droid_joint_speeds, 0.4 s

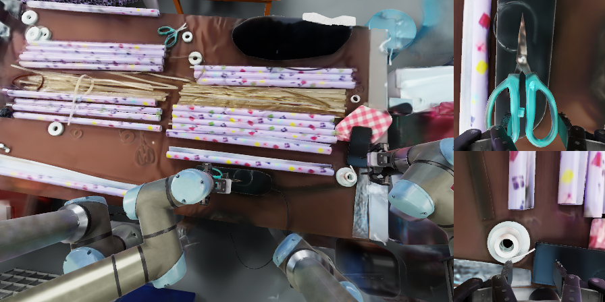R joints 54 -90 126 -125 -91 53, 412 -524 98, 0 0 -100, 100 2 0, 53. L joints 23 -90 124 -125 -90 201, 288 47 105, 0 0 -100, -100 -4 0, 56. Camera 309 -55 820, 15 7 -99, 11 -99 -5

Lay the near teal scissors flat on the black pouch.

[0.25, 0.73, -0.92, 0.17, 0.00, 0.72, 0.40, 0.00, 0.00, 0.00, 0.00, 0.00, 0.00, 0.82]
